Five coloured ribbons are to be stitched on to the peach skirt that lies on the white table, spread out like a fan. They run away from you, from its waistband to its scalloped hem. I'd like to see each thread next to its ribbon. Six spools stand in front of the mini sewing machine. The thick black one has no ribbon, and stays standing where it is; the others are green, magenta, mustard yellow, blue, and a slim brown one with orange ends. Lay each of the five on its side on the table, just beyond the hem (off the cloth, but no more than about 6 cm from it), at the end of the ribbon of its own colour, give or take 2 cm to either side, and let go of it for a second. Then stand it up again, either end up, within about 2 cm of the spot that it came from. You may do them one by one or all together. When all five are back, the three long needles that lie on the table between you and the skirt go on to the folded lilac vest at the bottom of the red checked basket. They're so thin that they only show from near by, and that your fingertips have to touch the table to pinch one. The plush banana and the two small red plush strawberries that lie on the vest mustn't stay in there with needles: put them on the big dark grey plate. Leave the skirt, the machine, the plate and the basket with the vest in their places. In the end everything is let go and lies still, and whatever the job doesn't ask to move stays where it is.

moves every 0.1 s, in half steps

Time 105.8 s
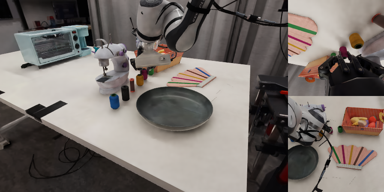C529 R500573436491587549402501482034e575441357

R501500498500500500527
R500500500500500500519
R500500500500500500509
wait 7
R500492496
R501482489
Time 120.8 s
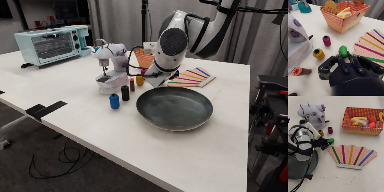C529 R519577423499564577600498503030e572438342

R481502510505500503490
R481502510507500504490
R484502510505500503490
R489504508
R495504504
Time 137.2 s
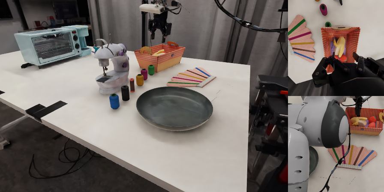C529 R520546484492599508430488571076e594444386

R501496498
hold
hold
hold
hold
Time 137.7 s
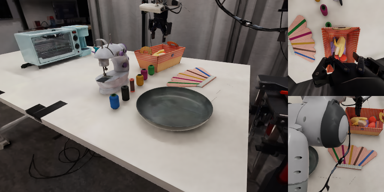C529 R521545484492599508430488571076e594444386

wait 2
R501510503499500497500
R503520504497500496500
R504536505493502492500
R506550510491502491500
R502570517490504488500
R500584525490504488500
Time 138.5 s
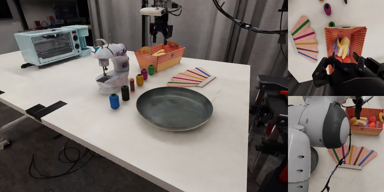C529 R523551481496600502430496571076e593448388

R494606529492504489500
R491622529497506492500
R488608527500506496500
R487588525
R487560525
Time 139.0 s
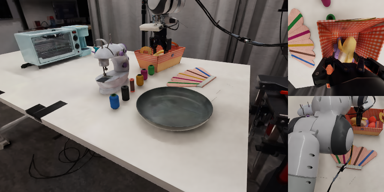C529 R523568482501600498430502572076e591463392

R488542523
R492530519
R493520517
R493514514
R493510514
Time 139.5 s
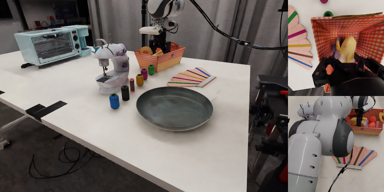C529 R523571483500600499430501572076e591467392

R493510512
R495512513
R495510513
R493502514
R493492514
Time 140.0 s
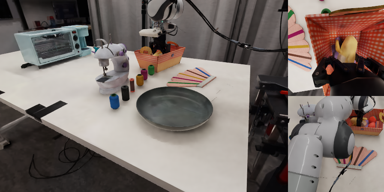C529 R523574484501600499432501573076e591470393

R493488510
R495488504
R499492502
hold
R504500497
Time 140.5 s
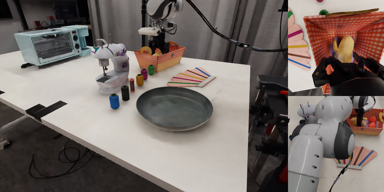C529 R522572485500600500432500573076e591471393

R504502497
R504502497
R504502497
R504502497
R504502497
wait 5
R500496500
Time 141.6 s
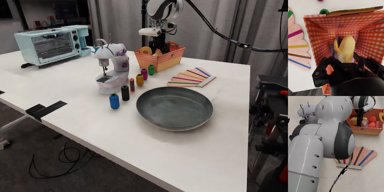C529 R522573485501600499432501573076e591471393

R500496500500498500460
R500496500500498500460
R500496500500498500460
R500496500500498500460
R500498500500498500460
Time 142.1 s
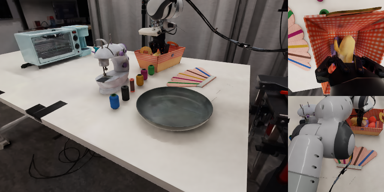C529 R522573485500600500432501573053e591471393

R500498500500498500460
R500498500500498500460
hold
hold
hold
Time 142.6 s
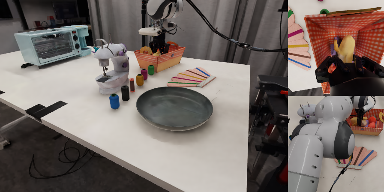C529 R522572485501600500431501573053e591471393

hold
R501488498
R499476497
R499440497
R500406496
R508374484496496498490
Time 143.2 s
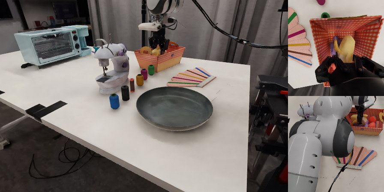C529 R522564486500600501431499572053e591465392

R517354468493494496490
R531370437487486495490
R540392410483480493490
R537434377480472492490
R531462356480466492490
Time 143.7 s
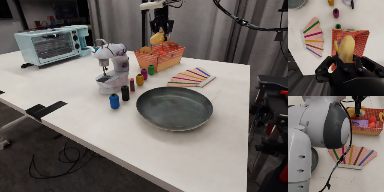C529 R525543475502600494423506564053e593445387

R514488336482462491490
R501502326484460492490
R489510323488458493490
R480514327493458496490
R477516332496458500490
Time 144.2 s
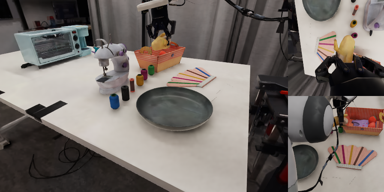C529 R522544443511598485410516540053e594430375

R477516337499458502490
R480514340503458504490
R482512344505458507490
R484512345506458510490
R486510346508458511490
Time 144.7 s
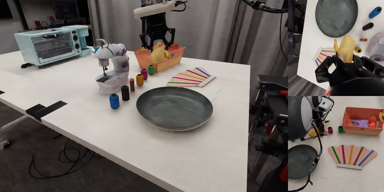C529 R517548410514598488402515512053e595420363

R488514347511460513490
R489516349512460515490
R491528349511464517490
R492538351510466519490
R492556365509472518490
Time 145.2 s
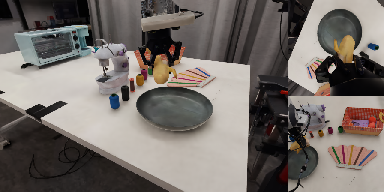C529 R516555377508600497401508485053e597414351

R493572376509478518490
R490584416506488514490
R485592451504496514490
R478580486502502510490
R474570511501506507490
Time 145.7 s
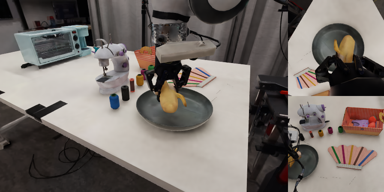C529 R519568360502600499403502474053e593415347

R471552521502508505490
R466540521503508504490
R463530519503508504490
R460526515502508505490
R460520515502508505490
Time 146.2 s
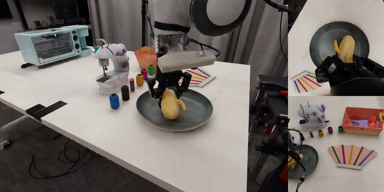C529 R520573361502600499403502474053e590418349

R462518516502508505490
R461516518503508504490
R461514518503508504490
R461514518503508504490
R464514517503508504490
R468514515503506504490
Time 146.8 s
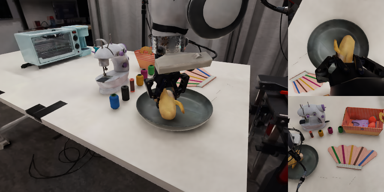C529 R517574362502600500403501476053e588419349

R474510511
R484506505
R492500503
R498496499
R503494499
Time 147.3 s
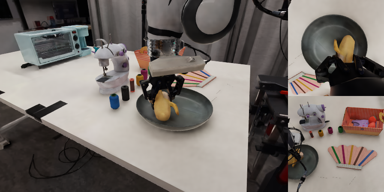C529 R514576363500600500403500477053e586422349

R504494500
R504494500
R504494500
R504494500
R504494500
R504494500
R504494500
R505496498
R505496498
R507498499
R505500498
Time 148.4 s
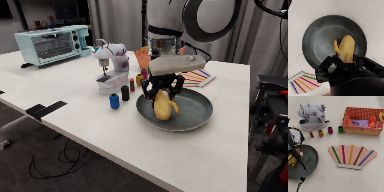C529 R515575363500600501403500477053e587421349

hold
hold
hold
hold
hold
R497500501500500500531
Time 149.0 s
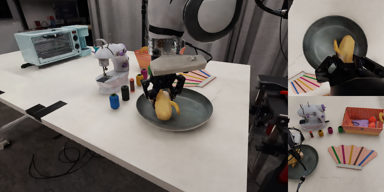C529 R515575363500600501403501477053e587421349

R497500501500500500531
R497500501500500500531
R497500501500500500523
R497500501500500500514
hold
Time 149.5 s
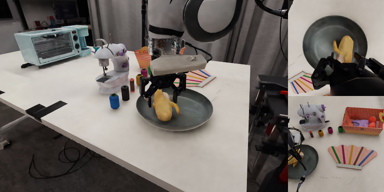C529 R515575363500600501403501477084e587421349

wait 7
R500488500
R500476500
R502456501
R504440500
R510414507499502497483
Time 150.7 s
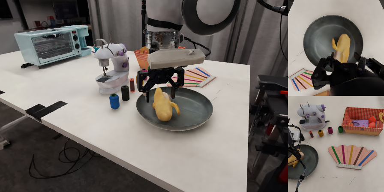C529 R513570364499600502403499477083e590418348

R515394515497506496483
R520388551498518495485
R524388587499528493495
R526408627501540494500
R521428653504548493500
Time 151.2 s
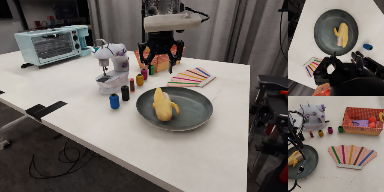C529 R514550380501600505400502491066e599411348

R517452665505556494500
R512470667505560494500
R508486665506562497500
R505498667508562497500
R504510669510564498500
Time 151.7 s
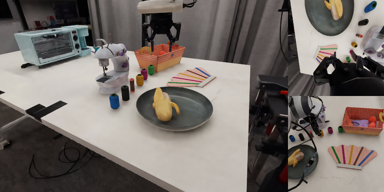C529 R519541414504599512404501528066e600412353

R502514673512564499500
R504514674513562500500
R503512675514562503500
R506508677515560506500
R506506677517560507500
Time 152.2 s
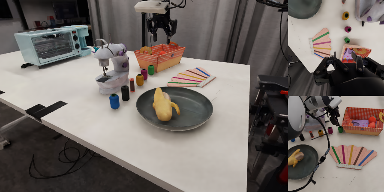C529 R522539448507597521421492561066e595420362

R509508676518560509500
R508508674519560512500
R509514672519560515500
R510520670520560517500
R511528664522562518500
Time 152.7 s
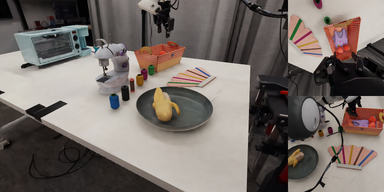C529 R528536480510594533450476583066e590431371

R509536660524564519500
R502548630524562519500
R494558601520558517500
R486558561515546515500
R481554535511534510500
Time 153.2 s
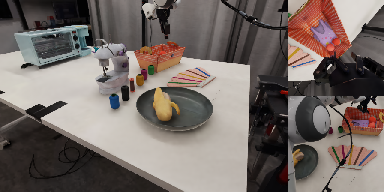C529 R532541500515589542484460590066e585445378

R484540518505522507500
R485528508502514505500
R489520503498508504500
R493516501496506503500
R495518497496504503500
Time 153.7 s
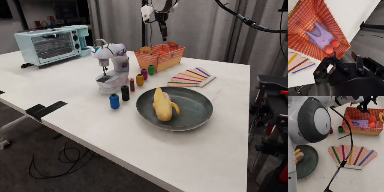C529 R531543502516588544490457590066e584449379

R497520496496504503500
R496518498
R498514499
R498506499
hold
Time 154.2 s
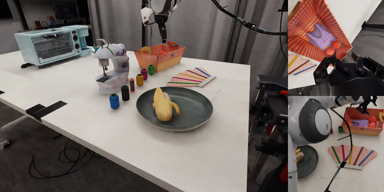C529 R530546502515589543492458590066e583451380

hold
hold
hold
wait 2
R501510498496500500500
R500522500493500501500
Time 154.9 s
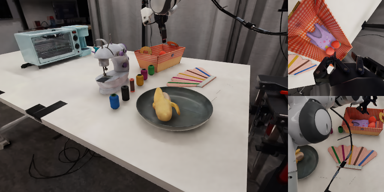C529 R530546502516589542492458591066e583452380

R491532504488502501500
R481538510487500500500
R466528509486500497500
R456514506488500496500
R441502483490500497500
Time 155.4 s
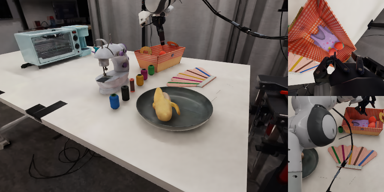C529 R527549500520592534494466594066e583459383

R432496462490500497500
R441502453493500501500
R456508454495500504500
R500526491499500511500
R541542526500500513500
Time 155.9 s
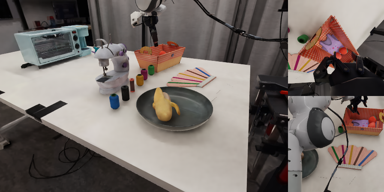C529 R519551493520593531492469595066e581463382

R571564558501498516500
R585580574500496518500
R564584558499494515500
R537584542499494511500
R509570521501494507500
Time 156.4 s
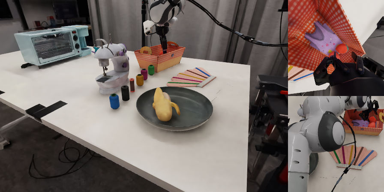C529 R533565503515594531495470595066e586466388

R489556512502494505500
R481540510503494506500
R483532516503496508500
R486520518503498508500
R489512517503498508500
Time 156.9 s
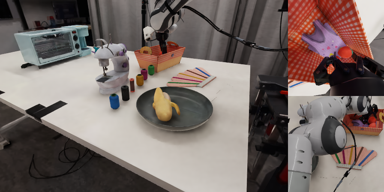C529 R532571503514594531494470595066e586471389

R492508516503498506500
R491504513503498506500
R491504513503498506500
R491504513502498505500
R494504511
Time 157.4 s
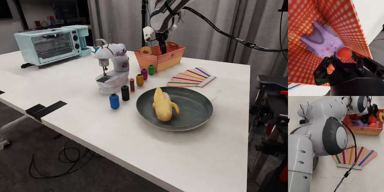C529 R531572504513594531494469595066e586472389

R497504510
R499502506
hold
hold
hold
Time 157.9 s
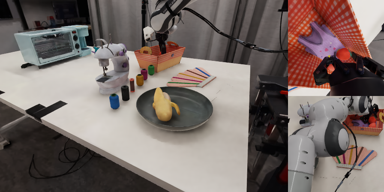C529 R531572505511594532494469595066e587473390

hold
hold
hold
hold
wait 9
R501500498500500500460
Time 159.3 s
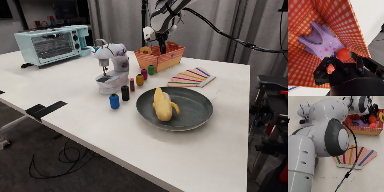C529 R531572505511594532493469595065e587473390

R501500498500500500460
R501500498500500500460
R501500498500500500460
R501500498500500500460
R501500498500500500460
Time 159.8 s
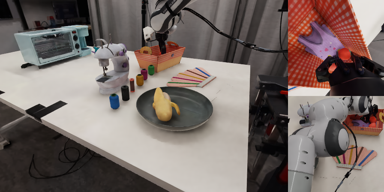C529 R531572505511594532493469595050e587473390

R501500498500500500460
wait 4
R501488498
R500478496
R499458493
R498442490
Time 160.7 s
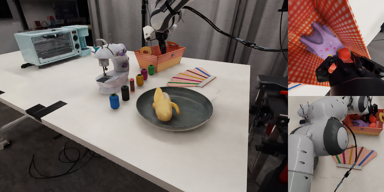C529 R530570504511594532493469595050e586470389

R496418482
R496402473
R496398451502498501490
R496402430503496499490
R497420406504494500490
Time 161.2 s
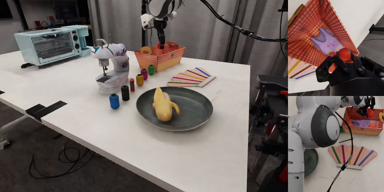C529 R527554499510593535491466594049e584455383

R498436388504494500490
R499454373506494501490
R501464365506494501490
R504472355507492504490
R506476352509492505490
